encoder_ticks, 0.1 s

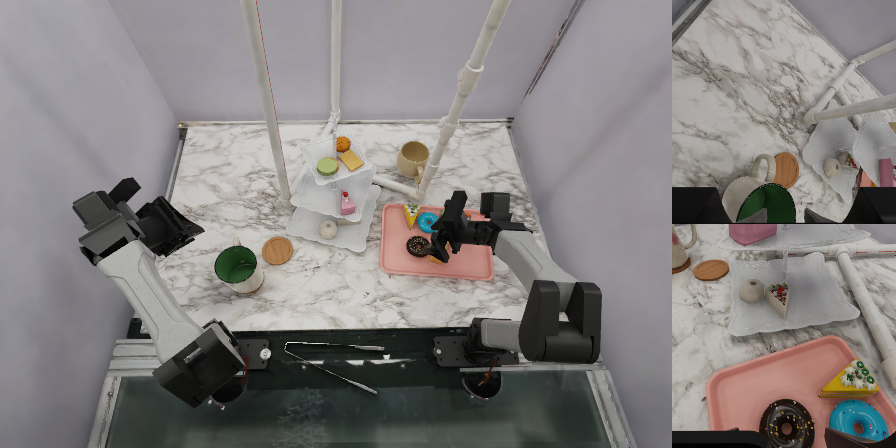R joints -4 74 38 -24 -50 -52, 271 -216 83, 38 74 -55, 89 -46 -1, 74. L joints 40 61 69 -70 38 -2, 210 344 243, 68 -23 -69, 31 -77 56, 32. Camera -167 42 961, 49 -1 -87, -1 -100 0
2004,2892,2485,1779,1479,1456,74,2504,2741,2838,1253,2480,2023,32

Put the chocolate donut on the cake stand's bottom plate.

1961,2865,2502,1688,1524,1383,74,2504,2741,2838,1253,2480,2023,32
